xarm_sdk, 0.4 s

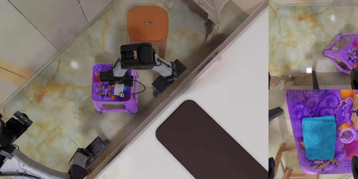R 184 -103 570, -4 -3 -100, 75 66 -4, 98. L 272 353 995, 48 -1 -88, 1 -100 2, 98. Camera -46 16 1747, 12 -12 -99, -70 -71 0
right.set_servo_cartesian([184.0, -103.3, 570.1, -177.5, -0.2, 131.3])
right.set_gripper_position(850)
left.set_servo_cartesian([272.5, 353.1, 995.3, 178.9, -28.4, 1.1])
left.set_gripper_position(850)

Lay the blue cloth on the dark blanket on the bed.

right.set_servo_cartesian([186.0, -97.2, 553.1, -179.4, 0.1, 134.8])
